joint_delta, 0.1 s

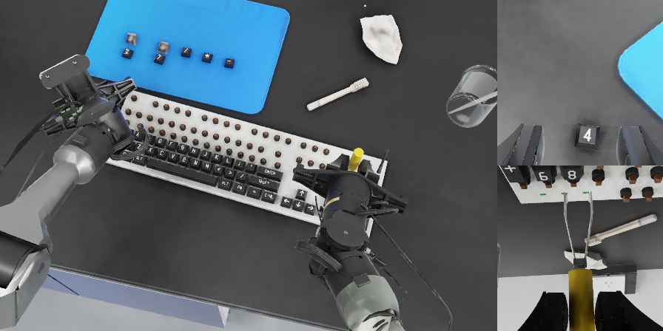R joints 31 111 -75 -66 31 -91, 478 -121 124, 79 -7 -61, 9 100 0, 13. L joints -9 129 -93 57 44 -91, 535 344 49, 50 52 -69, 71 -71 -2, 38. Camera 114 -38 990, 36 8 -93, 21 -98 0

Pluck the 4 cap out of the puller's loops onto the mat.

R500500500500500500487 L501501502503493500501
